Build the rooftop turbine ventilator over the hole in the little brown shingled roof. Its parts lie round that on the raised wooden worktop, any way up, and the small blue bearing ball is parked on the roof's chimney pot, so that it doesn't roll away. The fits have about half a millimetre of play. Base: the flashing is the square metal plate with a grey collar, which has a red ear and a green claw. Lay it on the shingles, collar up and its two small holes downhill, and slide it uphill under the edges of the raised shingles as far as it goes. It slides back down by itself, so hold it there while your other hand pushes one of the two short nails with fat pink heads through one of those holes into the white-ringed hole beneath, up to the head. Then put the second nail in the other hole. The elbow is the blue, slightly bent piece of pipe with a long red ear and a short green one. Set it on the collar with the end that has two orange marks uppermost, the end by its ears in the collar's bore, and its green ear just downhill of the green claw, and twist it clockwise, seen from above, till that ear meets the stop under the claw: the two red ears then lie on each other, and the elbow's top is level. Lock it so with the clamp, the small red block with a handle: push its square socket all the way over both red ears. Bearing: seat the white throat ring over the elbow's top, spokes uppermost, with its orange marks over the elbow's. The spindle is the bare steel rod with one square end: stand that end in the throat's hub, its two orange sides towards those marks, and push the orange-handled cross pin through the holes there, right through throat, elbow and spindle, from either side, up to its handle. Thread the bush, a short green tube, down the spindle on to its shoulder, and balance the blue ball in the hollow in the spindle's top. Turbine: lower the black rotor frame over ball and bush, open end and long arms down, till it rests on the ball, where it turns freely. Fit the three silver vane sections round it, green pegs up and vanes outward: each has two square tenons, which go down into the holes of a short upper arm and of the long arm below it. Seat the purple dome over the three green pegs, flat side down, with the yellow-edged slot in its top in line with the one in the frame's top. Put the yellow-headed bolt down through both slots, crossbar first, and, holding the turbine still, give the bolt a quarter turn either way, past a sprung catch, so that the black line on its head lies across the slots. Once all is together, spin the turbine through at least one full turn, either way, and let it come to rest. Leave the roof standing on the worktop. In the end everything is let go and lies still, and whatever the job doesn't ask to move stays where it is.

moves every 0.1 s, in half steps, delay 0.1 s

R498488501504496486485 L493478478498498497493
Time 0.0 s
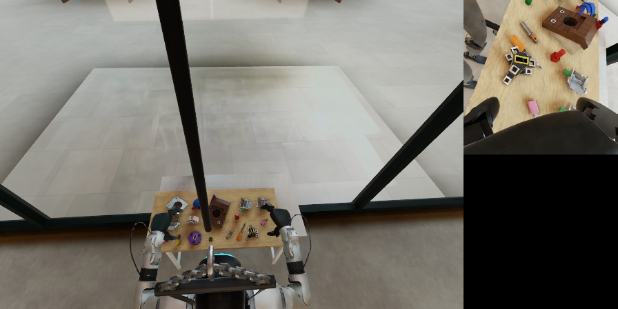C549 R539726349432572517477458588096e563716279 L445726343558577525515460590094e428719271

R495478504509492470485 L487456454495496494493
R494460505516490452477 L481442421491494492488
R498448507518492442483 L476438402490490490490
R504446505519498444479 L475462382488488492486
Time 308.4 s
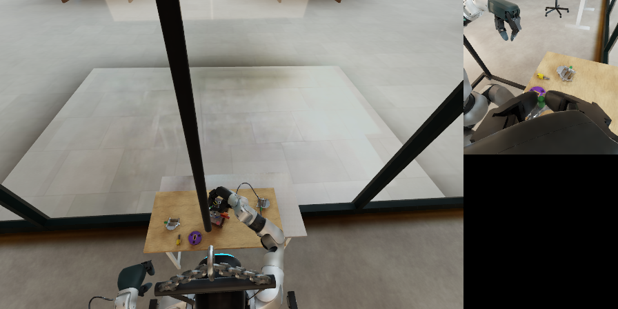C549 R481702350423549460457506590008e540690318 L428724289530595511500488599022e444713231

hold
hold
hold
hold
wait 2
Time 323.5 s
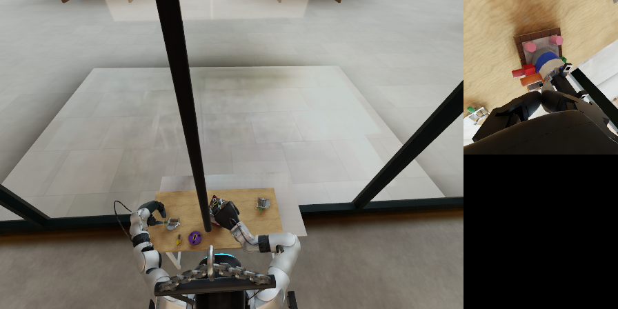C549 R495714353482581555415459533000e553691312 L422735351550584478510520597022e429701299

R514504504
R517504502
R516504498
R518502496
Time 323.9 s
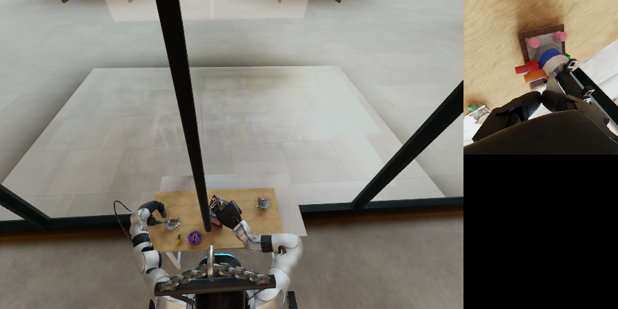C549 R497714353482581555415459533000e554690311 L422735351550584478510520597022e429701299

R512502493
R508502494
R503502495
R502502496
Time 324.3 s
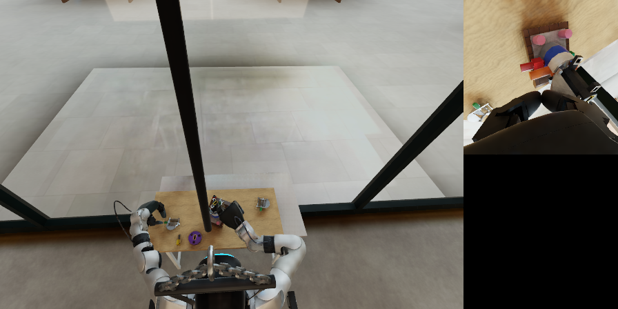C549 R499714353482581555415459532000e556690310 L422735351550584478510520597022e429701299

R502504496
R500504497
R500504497
hold
hold
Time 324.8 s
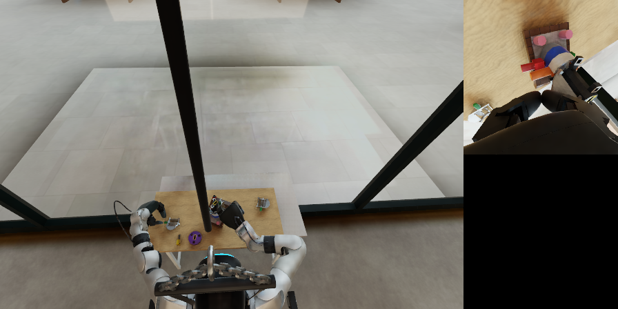C549 R499714353482582555415459533000e556690310 L422735351550584478510520597022e429701299

hold
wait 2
R514490512513500497514 L503514498
R529482523528500496508 L508530497
R542478540544502488508 L509536495
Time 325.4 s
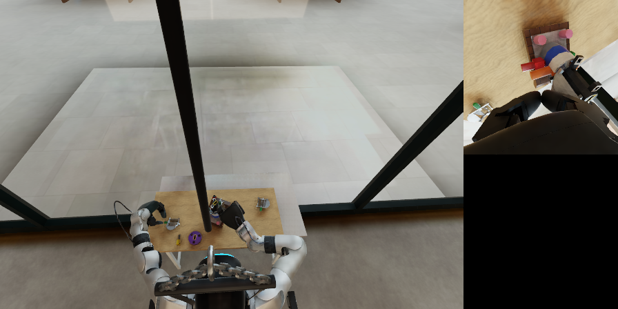C549 R501713354482578559415457530001e557690309 L423737351550584478510520598022e429702299

R550480550556502481508 L509536495
R561494554556504468512 L506524495
R571506554555508459511 L502514496
R582528545544510450515 L500506497
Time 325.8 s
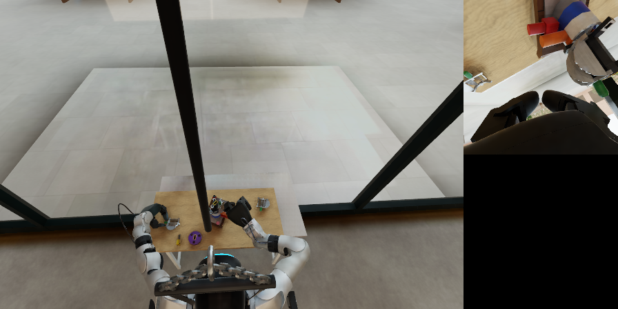C549 R510712363493558581409463519006e559690307 L424741351550584478510520598022e430704299

R591546540538512445513 L502504499
R595564529524512440515 L502504499500502500477
R600574523514512438513 L502504499500502500477
R588574512505510445510 L500504497500500500486
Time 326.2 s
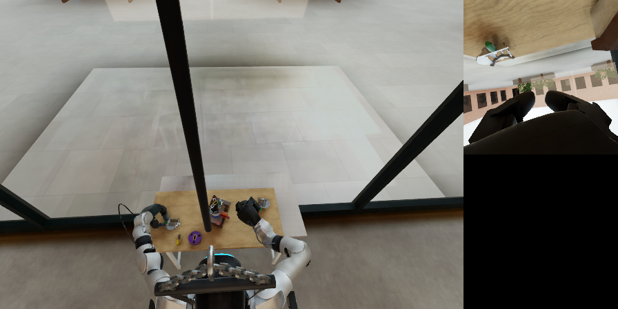C549 R527721369516543589403491521016e560693306 L424741350550584478510520598008e430704299

R579574506498510453508 L502500499500500500495
R556562499494508467506 L500500500500500500495
R543552499494506474506 L499500498497500500495
R524530499496502485505e501516492
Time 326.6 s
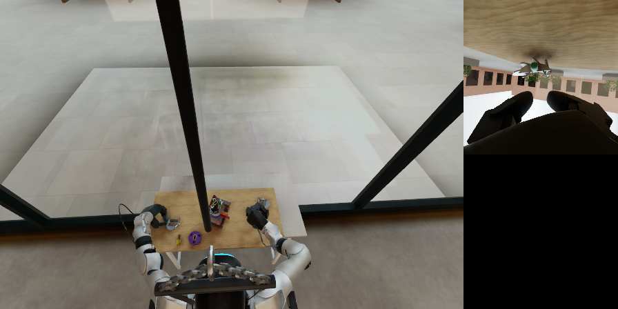C549 R537732369529540587404512526019e560696305 L424742350550584478510520597008e430704298

R513516500498500491505e502512493
R504502502502500496505
R507496505503502498505
R507498502500502497505
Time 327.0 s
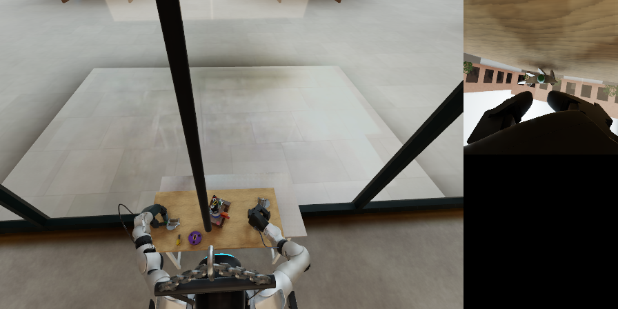C549 R538734368529540587404515525019e561697304 L424742350550584477510520597008e430704299

R504500502500502497505
R504500502
hold
hold
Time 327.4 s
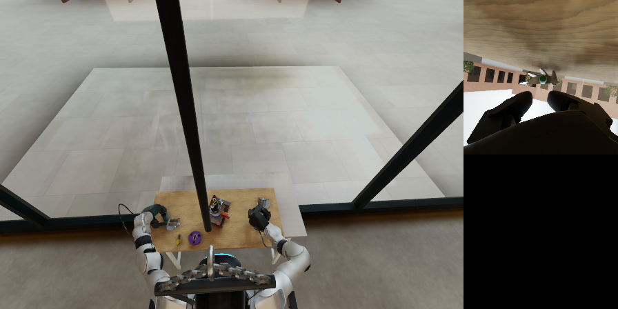C549 R539734369531540586405516526019e561697304 L424742350549584477510521597008e430704299

hold
hold
L501486502
L501474502
L506462521511510520495
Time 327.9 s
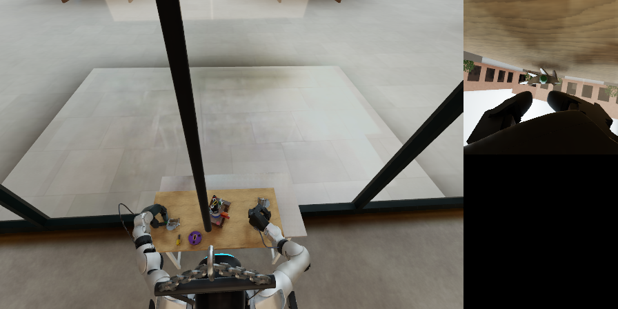C549 R539734369531540586405516526019e561697304 L424741350549584476511521597008e430704299

L513456538519520536495
L520460551527528553495
L523462555530530558495
L529462556533532555495
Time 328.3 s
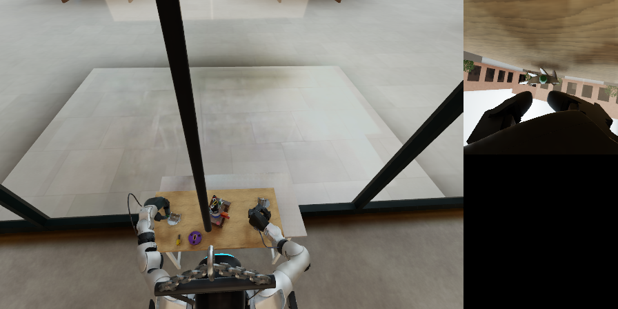C549 R539734369531540586405516526019e560697304 L427733358522596483521512597008e431703300

L536458558536532555495
L543456555538534554495
L549452553539536553495
L554446549540536550495
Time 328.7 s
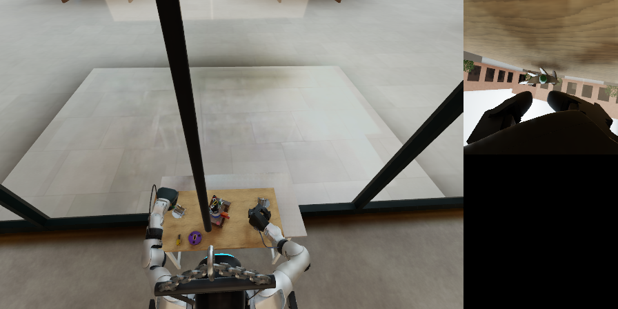C549 R539734369531540586405516526019e560697304 L433727366492600500537503593008e433702302

L559444545543536548495
L569442539543538545495
L574438536545538544495
L584436528545540541495
